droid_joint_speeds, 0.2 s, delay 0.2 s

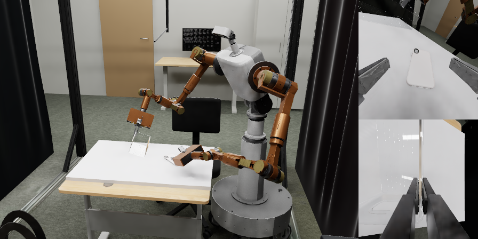R joints 150 -77 -87 -92 29 90 -54, 556 -230 124, 44 34 -83, 88 -34 33, 2. L joints 36 61 -23 -98 -37 8 -16, 368 46 78, 20 -91 -36, -91 -31 27, 84. Camera 940 1610 902, -33 -88 -34, -94 35 0

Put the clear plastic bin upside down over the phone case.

[-0.07, 0.17, -0.20, 0.00, 0.48, -0.45, -0.87, 1.00, -0.28, -0.27, 0.27, -0.01, -0.58, -0.39, -0.47, 0.40]
